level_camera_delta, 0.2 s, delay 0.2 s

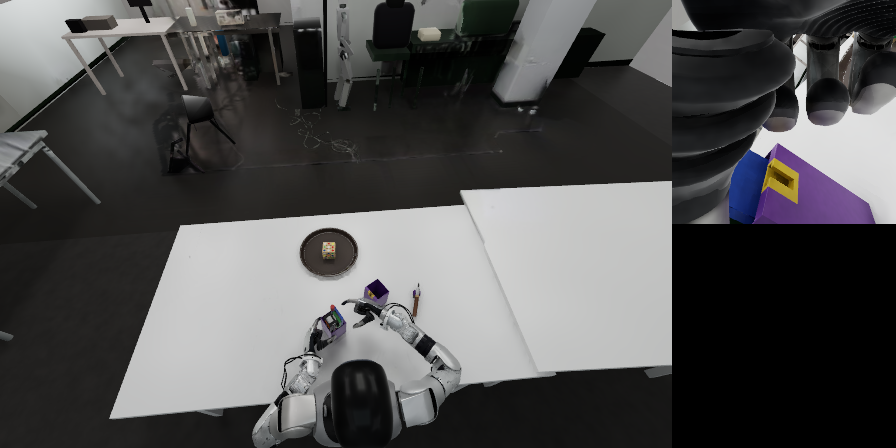R 34 939 360, -81 45 -36, 47 15 -87, 72, tips -14 -60 135, -14 -148 128, 4 -79 86, 19 -84 84, 33 -87 74. L -47 1002 335, 77 39 50, -55 0 84, 69, tips -18 59 138, -20 143 132, -1 79 85, 14 83 83, 28 83 77. Camera 1062, -1 77 64, 100 2 0

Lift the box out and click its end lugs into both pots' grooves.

R486498501488503512503t500500500i500500500m500500500r500500500 L499502500498499500458t500500500i500500500
